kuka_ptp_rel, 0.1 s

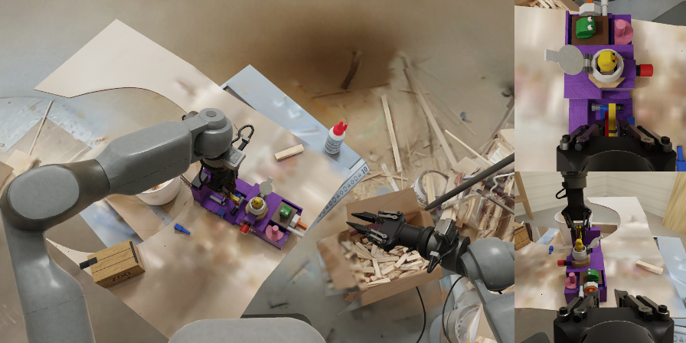R joints 25 -20 -64 116 64 -16 -49, 393 -288 185, 48 69 -54, 82 -58 0, 25. L joints 132 76 -86 -76 -39 13 65, 506 8 84, -9 -14 -99, -84 54 0, 19. Camera 70 -43 1113, 44 -2 -90, -3 -100 1

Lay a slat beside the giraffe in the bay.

R: GRIP(24.6)
L: PTP_REL {A1 -0.77, A2 -0.22, A3 -0.25, A4 0.03, A5 -0.18, A6 -0.09, A7 0.91}
L: GRIP(18.6)
